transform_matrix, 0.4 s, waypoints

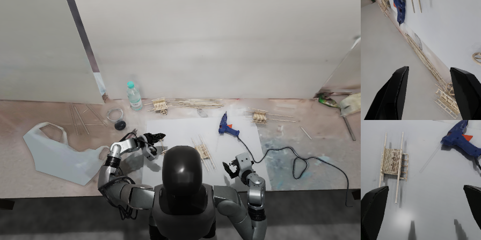R 184 -221 138, 74 33 -58, 38 -92 -4, 77. L 301 102 116, 44 -75 -49, 0 55 -83, 43. Camera -116 26 1069, 47 -1 -88, 1 -100 2
right matrix: 0.546 0.383 0.745 0.184 0.194 -0.923 0.333 -0.221 0.815 -0.037 -0.578 0.138; gripper: 0.077
left matrix: -0.897 0.001 0.442 0.301 -0.368 0.552 -0.748 0.102 -0.245 -0.834 -0.495 0.116; gripper: 0.043

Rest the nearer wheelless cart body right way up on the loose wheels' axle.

right matrix: 0.540 0.397 0.743 0.188 0.187 -0.917 0.353 -0.190 0.821 -0.052 -0.569 0.113
left matrix: -0.895 0.136 0.425 0.319 -0.357 0.351 -0.865 0.089 -0.267 -0.926 -0.266 0.135; gripper: 0.052
